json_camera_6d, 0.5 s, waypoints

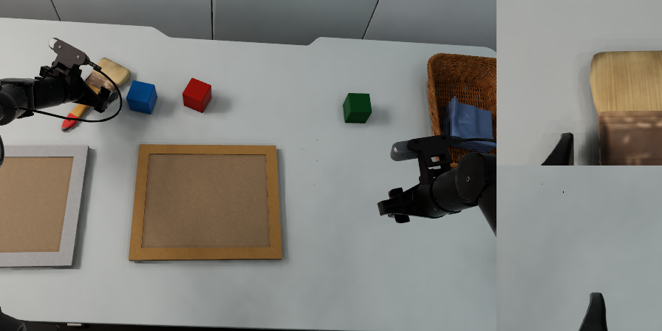R 281 71 748, -9 26 96, 98 -15 13, 63. L -347 -185 974, 32 -27 91, 86 48 -16, 99. Camera 852, 6 -42 -91
{"right": {"position": [0.281, 0.071, 0.748], "rotation": [-0.182, -0.954, 0.240, 0.979, -0.153, 0.133], "gripper": 0.063}, "left": {"position": [-0.347, -0.185, 0.974], "rotation": [0.388, -0.837, -0.385, 0.864, 0.476, -0.164], "gripper": 0.099}}

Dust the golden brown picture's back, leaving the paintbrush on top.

{"right": {"position": [0.281, 0.071, 0.748], "rotation": [-0.181, -0.954, 0.240, 0.979, -0.152, 0.134], "gripper": 0.063}, "left": {"position": [-0.342, -0.190, 0.986], "rotation": [0.387, -0.840, -0.380, 0.869, 0.470, -0.153], "gripper": 0.100}}
